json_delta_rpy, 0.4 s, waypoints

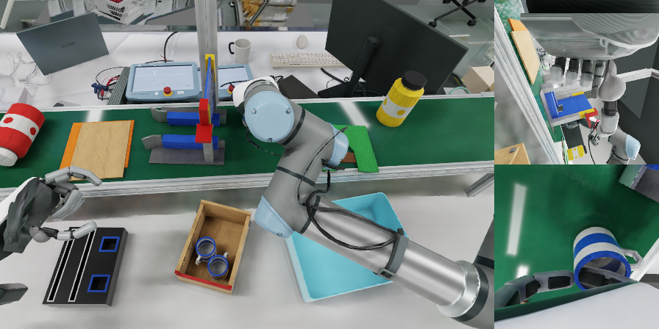R 752 -72 227, 9 -19 -98, 93 37 1, 3, tips -25 110 199, -22 129 203, -33 93 138, -54 91 136, -77 93 132. L 434 275 320, 3 -100 0, 96 3 26, 69, tips 5 84 205, 6 173 204, 21 107 130, 41 110 127, 63 116 119. Camera 182 11 825, 56 -6 -83, -4 -100 5

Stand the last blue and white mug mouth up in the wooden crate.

{"right": {"position": {"x": -2.0, "y": 0.1, "z": 14.0}, "rotation": {"roll": 0.0, "pitch": 0.2, "yaw": -0.1}, "grip": 0.00, "middle": {"middle_x": 0.0, "middle_y": 0.0, "middle_z": 0.1}, "ring": {"ring_x": 0.0, "ring_y": 0.0, "ring_z": 0.1}}, "left": {"position": {"x": -0.6, "y": 0.5, "z": -0.9}, "rotation": {"roll": 0.0, "pitch": 0.2, "yaw": 0.2}, "grip": 0.71, "thumb": {"thumb_x": 0.0, "thumb_y": 1.5, "thumb_z": -0.3}, "index": {"index_x": 0.1, "index_y": -1.2, "index_z": -0.1}, "middle": {"middle_x": 0.0, "middle_y": 0.0, "middle_z": -0.1}, "little": {"little_x": 0.0, "little_y": 0.0, "little_z": -0.1}}}
